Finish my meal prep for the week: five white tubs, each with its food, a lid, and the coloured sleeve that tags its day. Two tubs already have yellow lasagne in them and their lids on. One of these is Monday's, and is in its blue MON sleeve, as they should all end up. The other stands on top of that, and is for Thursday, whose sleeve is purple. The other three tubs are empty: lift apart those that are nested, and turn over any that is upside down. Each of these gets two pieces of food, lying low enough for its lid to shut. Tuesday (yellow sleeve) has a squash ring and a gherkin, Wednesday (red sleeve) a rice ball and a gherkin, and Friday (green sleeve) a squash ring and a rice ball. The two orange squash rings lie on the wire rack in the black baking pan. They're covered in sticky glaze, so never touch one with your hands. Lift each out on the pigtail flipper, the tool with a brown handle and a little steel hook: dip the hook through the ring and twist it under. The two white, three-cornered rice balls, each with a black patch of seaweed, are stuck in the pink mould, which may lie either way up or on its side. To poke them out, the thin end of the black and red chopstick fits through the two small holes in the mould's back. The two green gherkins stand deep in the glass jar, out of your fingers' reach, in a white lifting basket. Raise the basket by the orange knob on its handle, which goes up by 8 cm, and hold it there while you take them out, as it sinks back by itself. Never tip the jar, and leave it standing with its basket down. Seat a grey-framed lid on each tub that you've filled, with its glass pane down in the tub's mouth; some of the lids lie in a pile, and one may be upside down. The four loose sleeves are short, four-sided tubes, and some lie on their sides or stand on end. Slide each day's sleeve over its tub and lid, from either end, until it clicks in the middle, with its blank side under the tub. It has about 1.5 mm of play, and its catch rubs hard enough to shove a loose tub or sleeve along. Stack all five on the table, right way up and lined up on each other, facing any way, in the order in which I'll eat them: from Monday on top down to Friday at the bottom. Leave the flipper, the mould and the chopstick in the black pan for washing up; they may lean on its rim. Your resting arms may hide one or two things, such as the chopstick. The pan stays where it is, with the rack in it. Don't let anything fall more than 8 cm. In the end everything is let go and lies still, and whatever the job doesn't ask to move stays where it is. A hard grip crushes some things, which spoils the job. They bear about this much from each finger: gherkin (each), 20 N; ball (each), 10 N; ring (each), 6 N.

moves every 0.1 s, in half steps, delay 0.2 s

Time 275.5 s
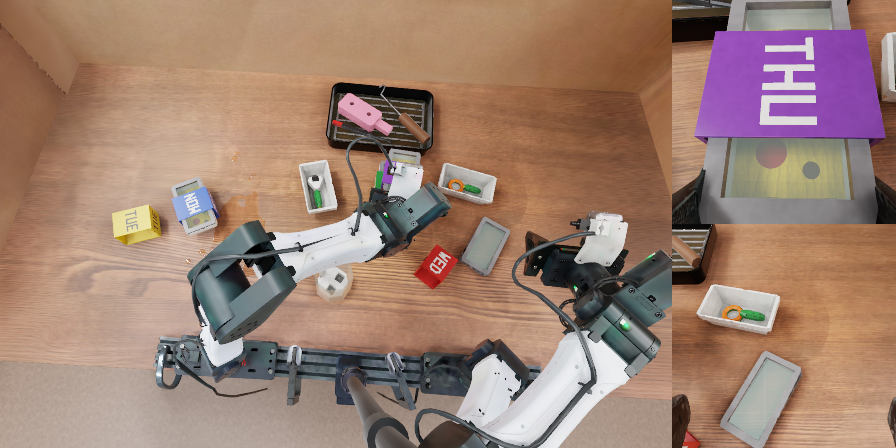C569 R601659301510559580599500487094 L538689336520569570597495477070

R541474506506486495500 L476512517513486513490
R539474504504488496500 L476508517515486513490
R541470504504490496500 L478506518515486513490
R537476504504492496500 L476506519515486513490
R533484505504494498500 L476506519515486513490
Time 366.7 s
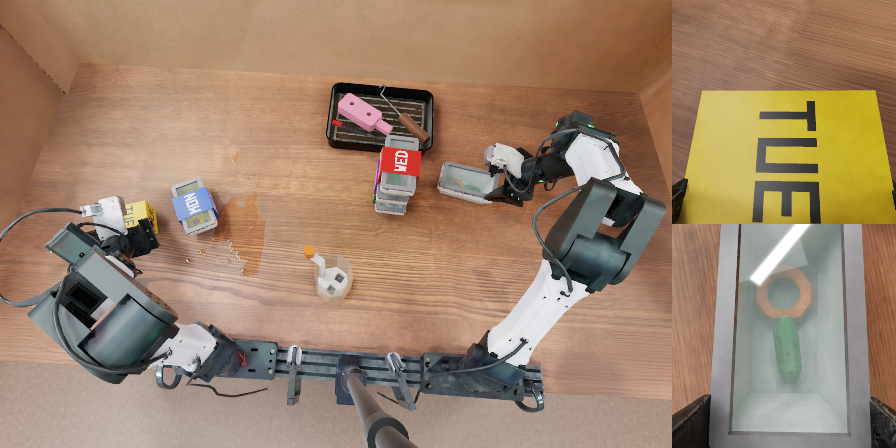C569 R594704349457588521532493595070 L389704329482564575597500523081

R488504501
R490504501
R490504501
R492504499
R494504499
R496502498
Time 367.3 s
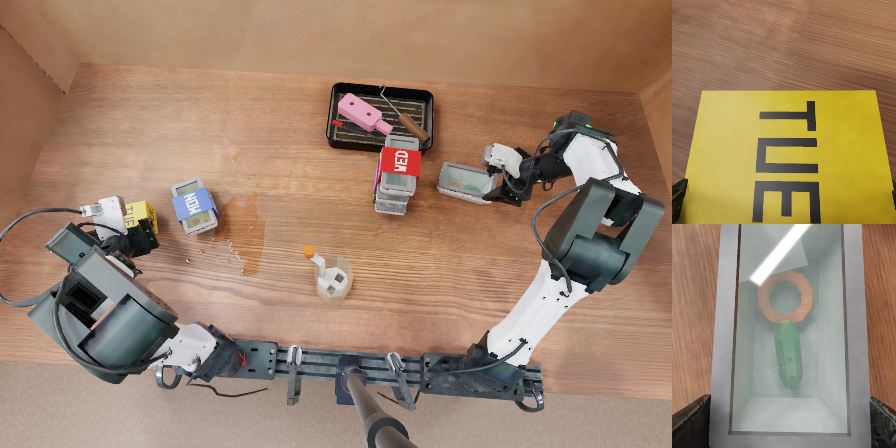C569 R593704349457588520532494595070 L389704329482564575597500523081

R496502500
hold
hold
hold
hold
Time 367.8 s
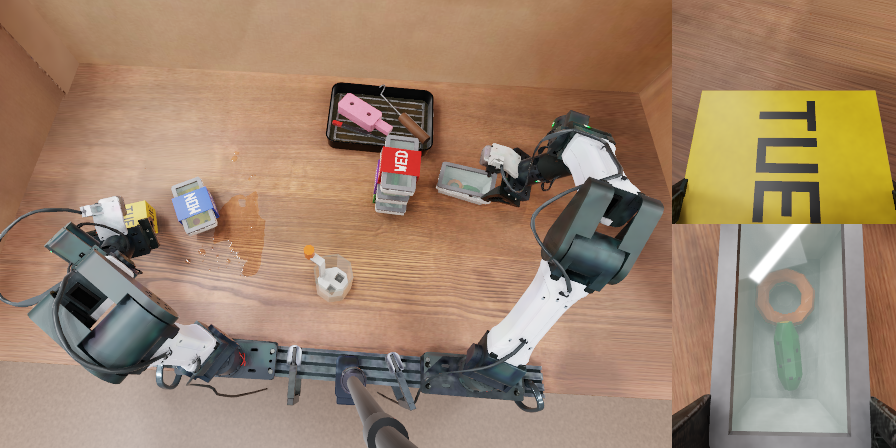C569 R592704349456588520532494595070 L389704329482564575597500523081

R500502500498500500522
R500502500498500500522
R500500500500500500511
hold
hold
hold
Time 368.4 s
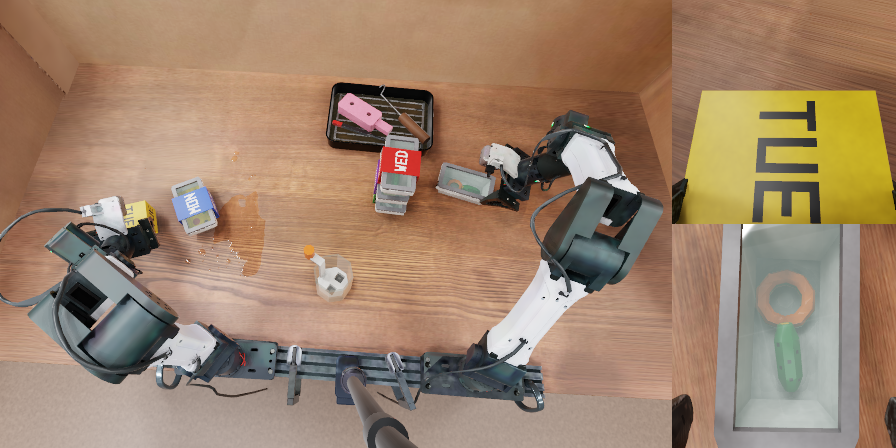C569 R592704349456588520532494595091 L389704329482564575597500523081

R504508498501500514500
R508514497505500526500
R506514499504500524500
R510524499505500528500
R508524499507498529500
R508524501507496529500
R510522503509496531500
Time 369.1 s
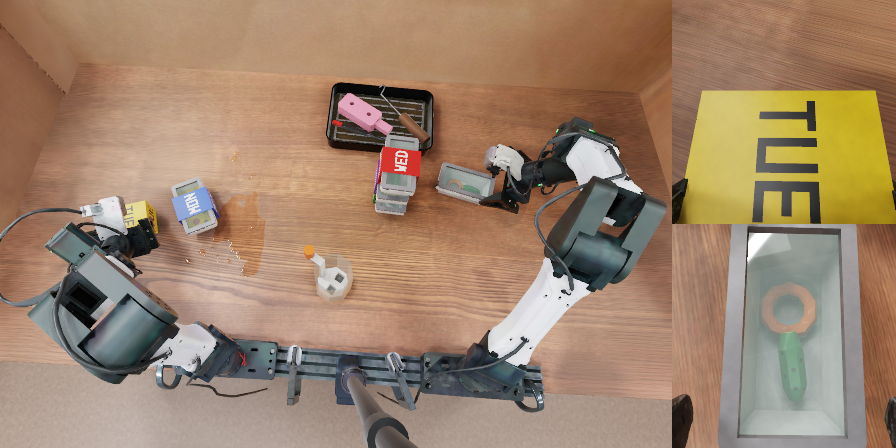C569 R591705348444580522533497594091 L389704329482564575597500523081

R511520507513496531500
R511518507513498529500
R511514507510498519500
R509508507509498511500
R509506509507498505500
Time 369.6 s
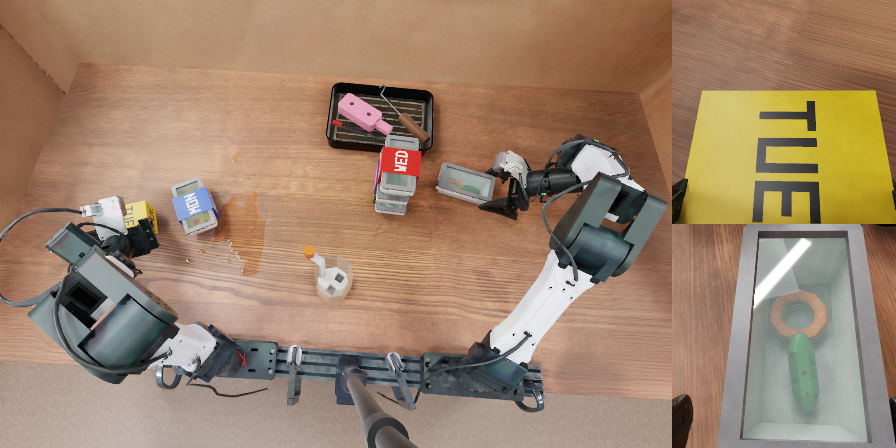C569 R591708348430568524533501595091 L389704329482564575597500523081

R511508505
R511512505
R510514503
R510512501
R508508499
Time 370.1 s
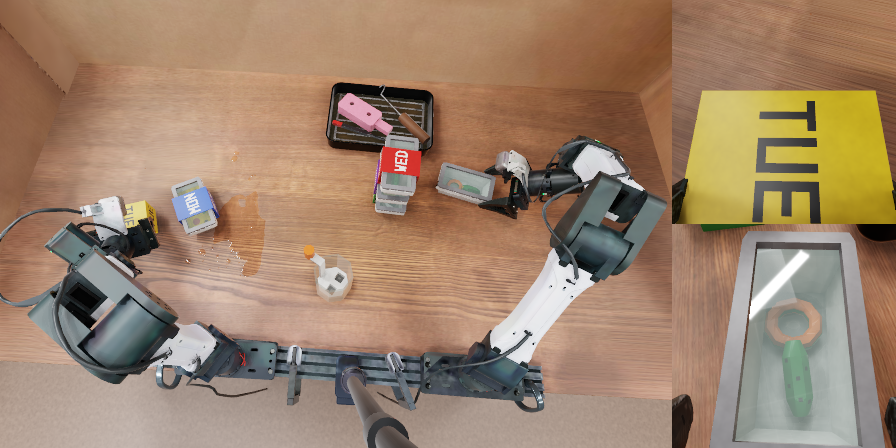C569 R592708349429566525532499595091 L389704329482564575597500523081

R504502502
hold
hold
hold
hold
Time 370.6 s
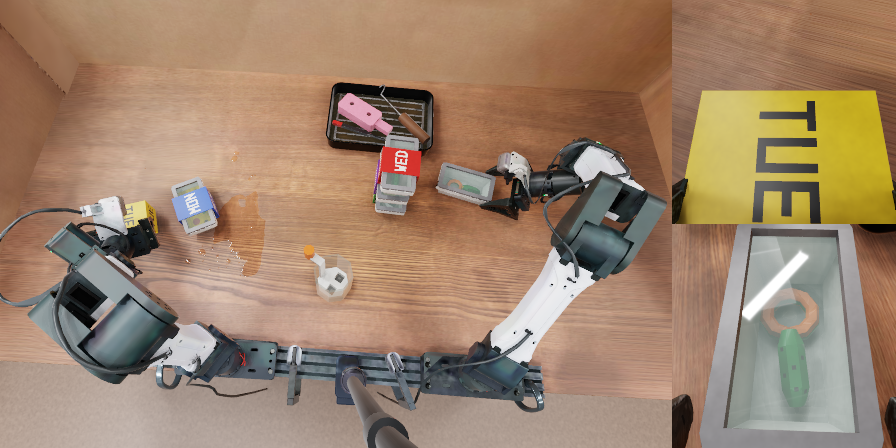C569 R593708349429565525532498595091 L389704329482564575597500523081

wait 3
R500500500500500500460
R500500500500500500460
R500500500500500500460
R500500500500500500460
R500500500500500500460
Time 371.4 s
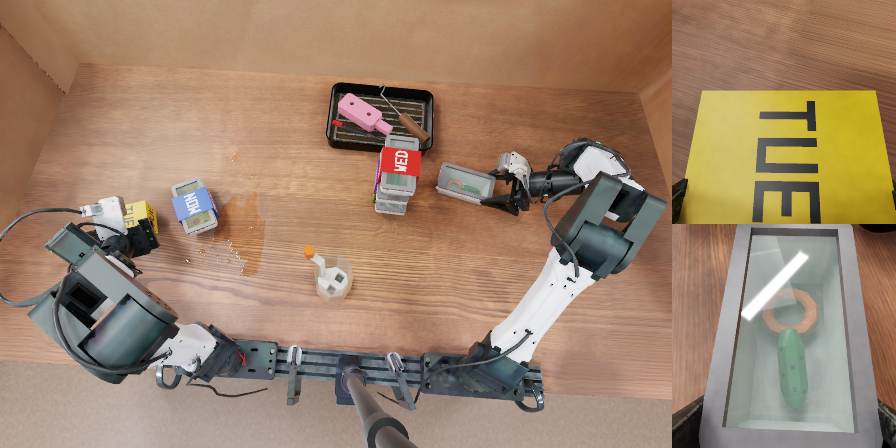C569 R593709349428565525532498595070 L389704329482564575597500523081

L510472499500508500490
L518442496498516500490
L516416502505520506490
R498488502 L517390510514530515490
R499476506 L531394509513540513490
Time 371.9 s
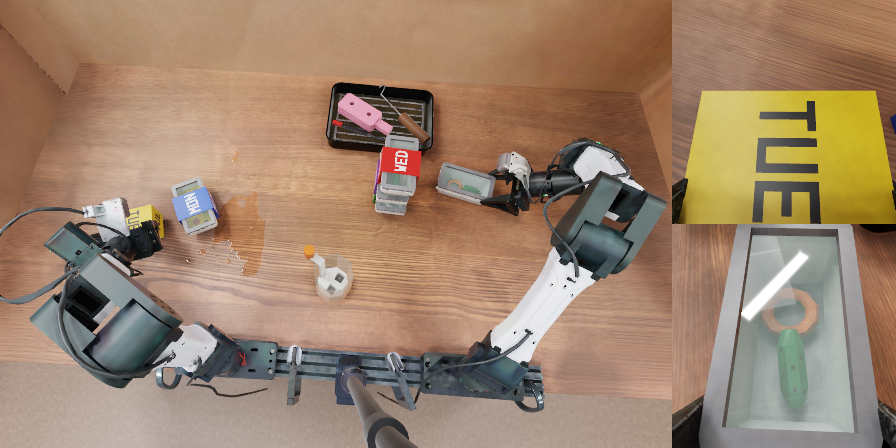C569 R593709349428565525532498595070 L393702328489569571598495519081

R499472508 L535416507511538511490
R499464510 L537414508513542513490
R499456506 L545412506511544511490
R501456506 L539416506513540513490
R508440501506514497490 L543404508518546514490
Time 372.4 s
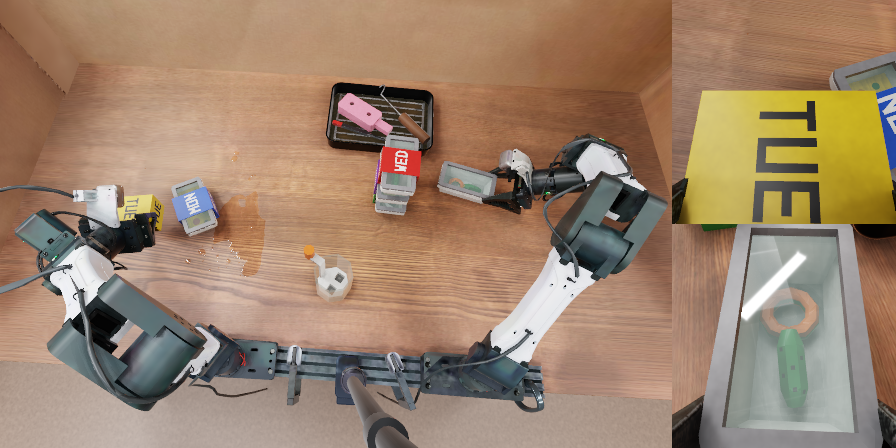C569 R593706348428565523532501595070 L400688327506569572600493498081

R516426494508526497490 L555398503515552513490
R508422483506538497490 L559394504517554512490
R502422476504544500490 L557396506520554516490
R492438477501538506490 L549420507520546514490
R483450474497540510490 L559434506517546512490
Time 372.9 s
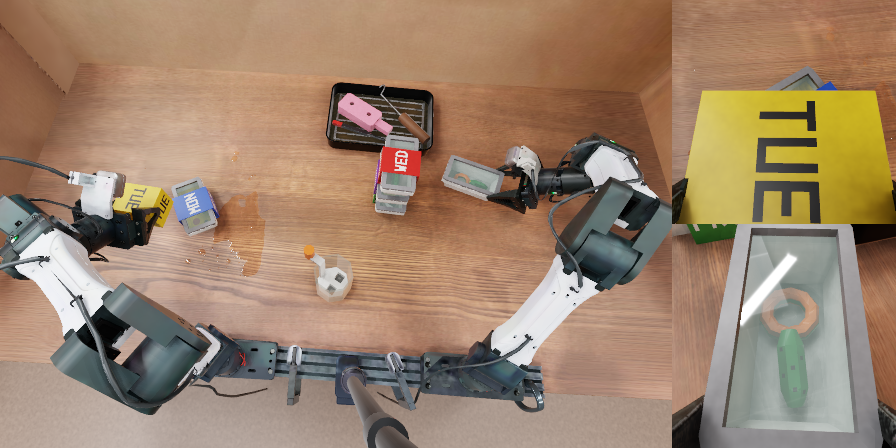C569 R595699347435567535544496590070 L409671325525568569596492472081

R481456472497542510490 L571442503515548509490
R481454472497538510490 L565452504513542507490
R485442471499540508490 L569460503515542505490
R489440467499542506490 L578468498510544503490
R488448465497538508490 L572474499510538501490
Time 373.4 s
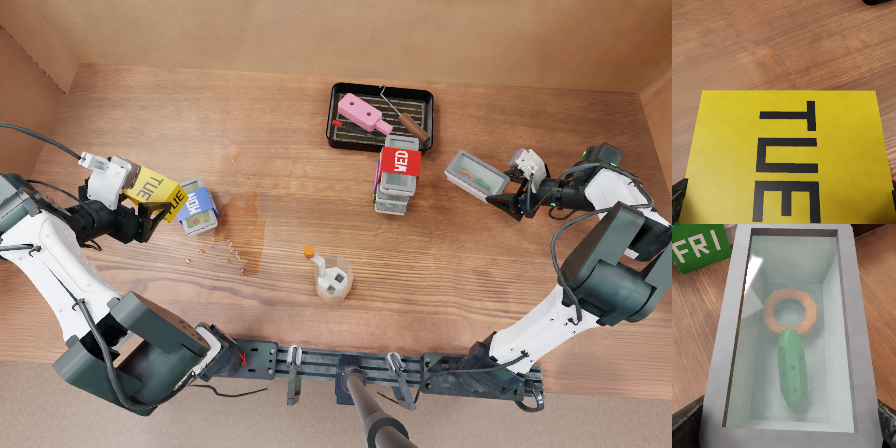C569 R593694343443566549563496578070 L420661325540567563586497448081

R503434466499524506490 L568480501512536503490
R512424463498512504490 L570484497510536501490
R520410462 L580484494510538499490
R523414488515500492490 L556484496510528501490
R520402494521490490490 L558484496512526499490
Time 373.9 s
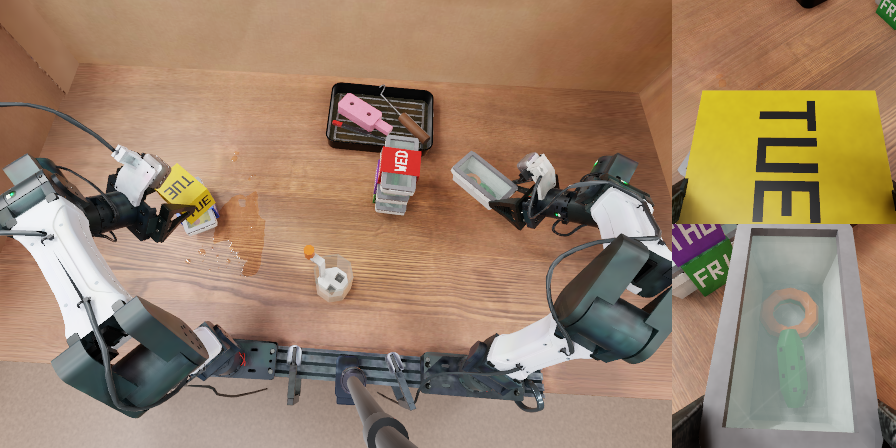C569 R592686334446568550574509567070 L435660324554567551570497429081

R511398487517482492490 L567484491510530499490
R511388485521478492490 L581484488510536497490
R512416499525482489490 L559484490510526497490
R486430505521484492490 L557486488510524497490
R460434506514484497490 L565486487508528497490
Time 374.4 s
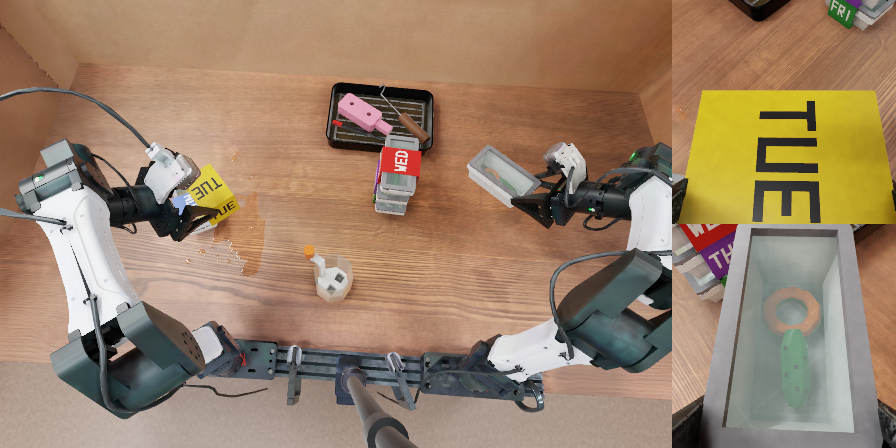C569 R596669330445568549569504572070 L445659324562566541556498417081

R444420506512486499490 L579486484506534497490
R453430509514488497490 L561488486506524495490
R446426505514490499490 L557488486506524495490
R440418502514492499490 L563488486506526495490
R426404501514492499490 L577488484506532495490
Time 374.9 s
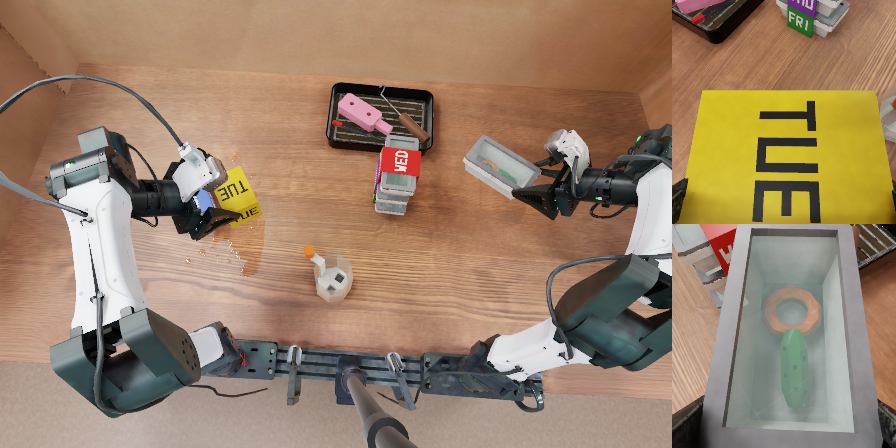C569 R590662331442568545563504577070 L456659322568566530542499409081

R442418500514494499490 L557488488506524495490
R443418498512496501490 L555488488504524496490
R439420496508496501490 L561488490504526496490
R425412497508494501490 L571490491504530496490
R441424496510496501490 L552494493501522494490
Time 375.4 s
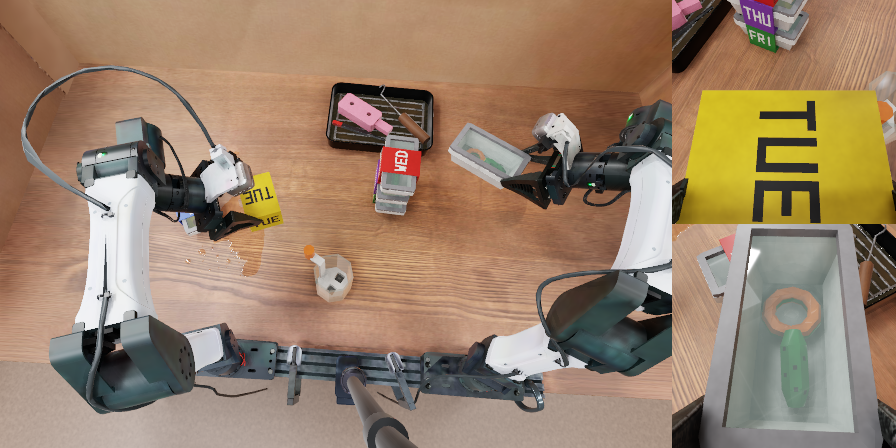C569 R579651332439567542559502581070 L469659320573566517523500403081

R440440478510492499490 L554494495501522494490
R430454465508488501490 L566492493501528494490
R420458460508484499490 L575490490501532494490
R426482445508482501490 L573490491499530494490
R437512434504482502490 L571490491500530496490
